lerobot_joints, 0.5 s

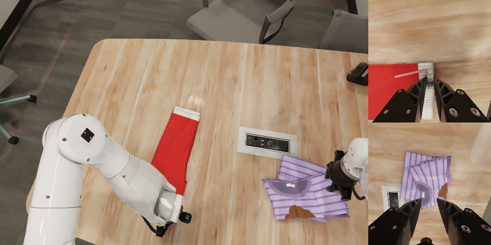R joints 48 -47 -90 -77 -136 13 -56, 419 -444 191, 0 0 -100, -100 -9 0, 34. L joints -15 -82 52 -120 -99 38 14, 229 40 23, 0 0 -100, -100 7 0, 12. Camera 90 -53 1054, 45 10 -89, 21 -98 0
{"right_j1.pos": 47.7, "right_j2.pos": -47.3, "right_j3.pos": -90.2, "right_j4.pos": -77.4, "right_j5.pos": -135.6, "right_j6.pos": 13.4, "right_j7.pos": -56.4, "right_grip.pos": 42, "left_j1.pos": -15.3, "left_j2.pos": -81.6, "left_j3.pos": 51.7, "left_j4.pos": -119.8, "left_j5.pos": -98.9, "left_j6.pos": 38.5, "left_j7.pos": 14.3, "left_grip.pos": 14}

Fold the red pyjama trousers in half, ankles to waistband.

{"right_j1.pos": 47.7, "right_j2.pos": -47.3, "right_j3.pos": -90.2, "right_j4.pos": -77.4, "right_j5.pos": -135.6, "right_j6.pos": 13.4, "right_j7.pos": -56.4, "right_grip.pos": 42, "left_j1.pos": -20.9, "left_j2.pos": -77.9, "left_j3.pos": 58.5, "left_j4.pos": -122.1, "left_j5.pos": -82.5, "left_j6.pos": 34.4, "left_j7.pos": 2.8, "left_grip.pos": 0}
